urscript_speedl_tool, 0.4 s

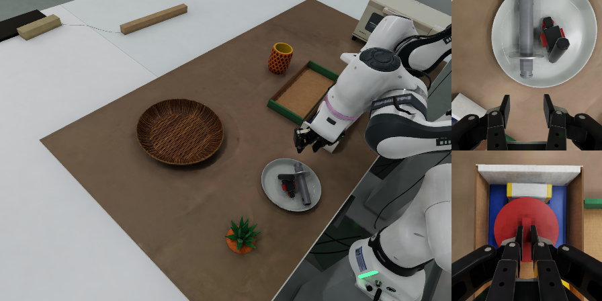R 469 693 721, -27 90 -35, -80 -1 59, 12. L 320 636 522, -3 99 15, -99 -1 -15, 46. Camera 761, 11 79 61, 99 -13 0

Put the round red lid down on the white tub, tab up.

speedl(in_tool([-0.002, 0.000, 0.001, 0.00, 0.00, -0.01]), a=5) # right
rq_move(254) # right
speedl(in_tool([0.000, 0.000, 0.000, 0.00, 0.00, 0.00]), a=5) # left
rq_move(120) # left
